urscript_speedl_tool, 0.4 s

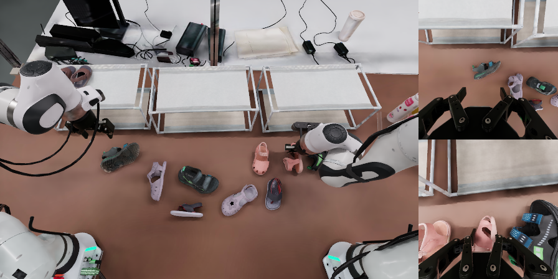R 391 969 434, -1 96 29, 100 2 -4, 49. L -421 759 401, 0 100 0, 100 0 0, 85. Camera 1012, 0 89 46, 100 0 0

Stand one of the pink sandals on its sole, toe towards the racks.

speedl(in_tool([0.033, -0.003, -0.118, 0.00, 0.00, 0.00]), a=5) # right
rq_move(230) # right
speedl(in_tool([0.000, 0.000, 0.000, 0.00, 0.00, 0.00]), a=5) # left
rq_move(0) # left
